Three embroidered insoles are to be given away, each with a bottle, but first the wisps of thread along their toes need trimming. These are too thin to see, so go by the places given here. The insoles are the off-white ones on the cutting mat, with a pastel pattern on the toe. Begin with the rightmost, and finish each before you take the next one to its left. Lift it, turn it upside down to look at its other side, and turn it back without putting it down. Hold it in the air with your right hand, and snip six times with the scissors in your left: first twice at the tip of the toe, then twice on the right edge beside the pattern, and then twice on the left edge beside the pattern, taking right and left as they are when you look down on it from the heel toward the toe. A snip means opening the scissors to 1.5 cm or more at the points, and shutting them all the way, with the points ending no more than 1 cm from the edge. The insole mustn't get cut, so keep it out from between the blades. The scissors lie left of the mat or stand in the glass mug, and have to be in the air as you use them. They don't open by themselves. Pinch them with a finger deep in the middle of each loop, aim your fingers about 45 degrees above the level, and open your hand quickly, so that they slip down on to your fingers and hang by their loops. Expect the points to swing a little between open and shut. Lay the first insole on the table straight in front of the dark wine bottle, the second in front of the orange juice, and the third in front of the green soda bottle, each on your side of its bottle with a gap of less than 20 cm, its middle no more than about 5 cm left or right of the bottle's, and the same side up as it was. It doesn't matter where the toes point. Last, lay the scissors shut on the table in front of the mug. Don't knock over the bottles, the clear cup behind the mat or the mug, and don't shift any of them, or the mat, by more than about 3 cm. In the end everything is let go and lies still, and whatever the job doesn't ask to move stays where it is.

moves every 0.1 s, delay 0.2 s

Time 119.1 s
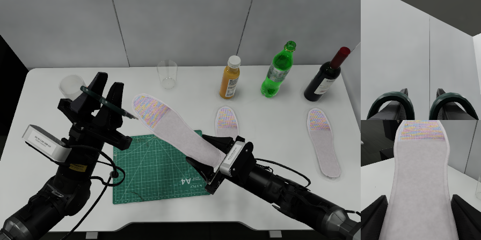C562 R508648310418514556556498583060 L470589315548441565581502442026

L500500500500500500525
L500500500500500500519
hold
hold
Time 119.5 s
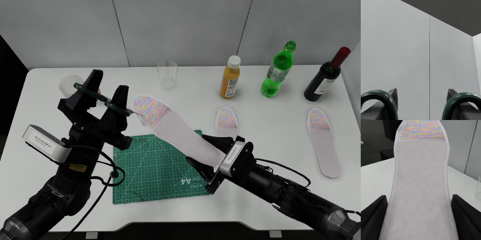C562 R508648310418514556556498583060 L470589315548441565581502442049

hold
hold
L500500500500500500460
L500500500500500500460
L500500500500500500472
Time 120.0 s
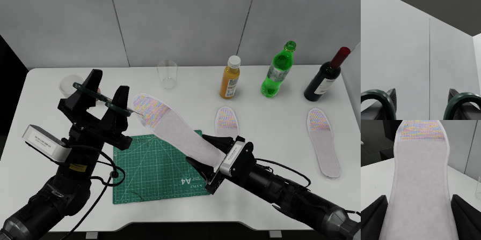C562 R508648310418514556556498583060 L470589315548441565581502442036

L500500500500500500482
L500500500500500500482
L500500500500500500482
hold
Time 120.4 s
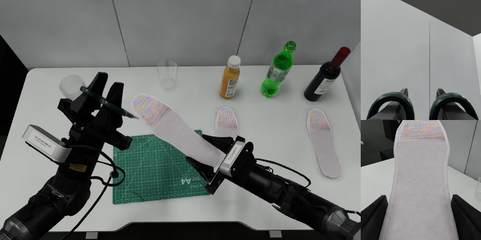C562 R508648310418514556556498583060 L470589315548441565581502442026

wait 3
R505506506
R510511512
R516522514496501498490
R519534512493502497490
R519540510491503496490
R519544505489504496490 L500503504498499501490
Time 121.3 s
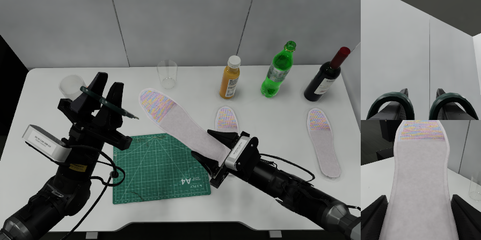C562 R513651314420515557558499582060 L470589315548441565581502442026

R519545501488505495490 L500507508497498502490
R520548498487505494490 L500510512495498503490
R514536498491504496490 L500508510496498503490
R516535498490505496490 L499515518493497504490
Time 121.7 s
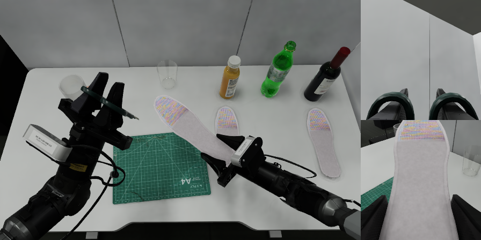C562 R519664316424526560563505578060 L470590316548443566582502442026

R519536497490507496490 L498522525490495506490
R522540497489508495490 L497526530488494507490
R527535502491511495490 L495530532486494508490
R530528508493513496490 L492532533486493508490
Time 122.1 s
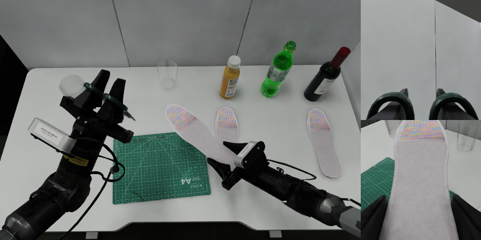C562 R524674315429535561568510573060 L469596322548452573584502446026

R530523511495514496490 L492530530486494507490
R533520513496515496490 L490531529486494506490
R535518514497516495490 L489532528486494506490
R535517514497516495490 L488531526487494506490
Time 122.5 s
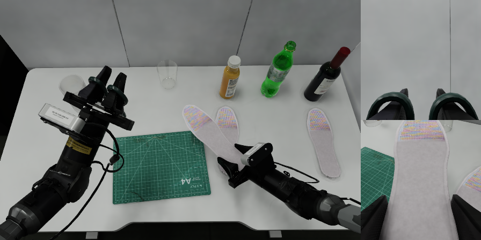C562 R532679318438539568576511564060 L467605331546466582588502452026

R537518512496516494490 L486533525486494505490
R539519510495517494490 L484533524486493505490
R538519507495516494490 L484532522486494505490
R539520505495516494490 L483533521486493504490
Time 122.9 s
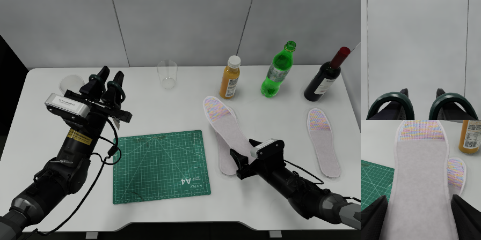C562 R544682324454542578588508547060 L462617340541484590591502459026

R541520503494517494490 L481534520485493504490
R539520502494516495490 L481533518486493504490
R540520499493516495490 L478534517486493504490
R541521497493516494490 L476535515485493504490
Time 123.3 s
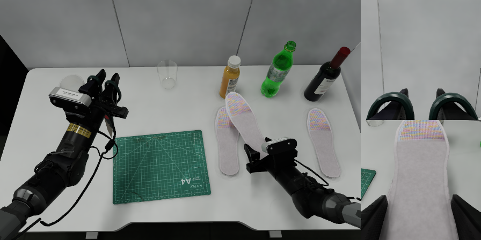C562 R556685327471546584595504530060 L456628347534501594594501466026

R539521495493515494490 L477533514486493503490
R536523493493514495490 L477534511485493503490
R534524492492513495490 L476535510485493503490
R530524491493512496490 L476533508486493502490
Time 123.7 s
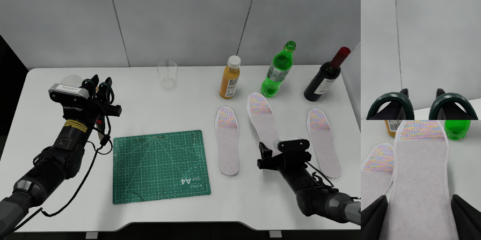C562 R567688327486550586599501515060 L450638351527516595596501472026

R521526493495509497490 L474534506486493502490
R514529494496505498490 L473535505485493502490
R509528496497503498490 L474533504486493501490
R505528497 L474533501485493501490
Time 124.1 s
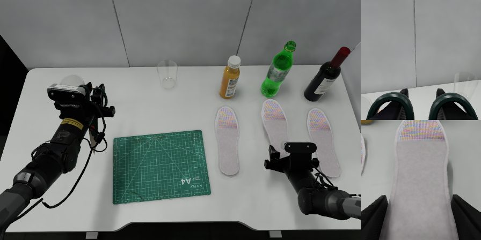C562 R575695326498555583600499503060 L441651353518534592598501481026

R502529497 L474534499485493501490
R501527497 L475532498485493500490
R501522497 L474533496485493500490
R500518497 L473533493484492500490
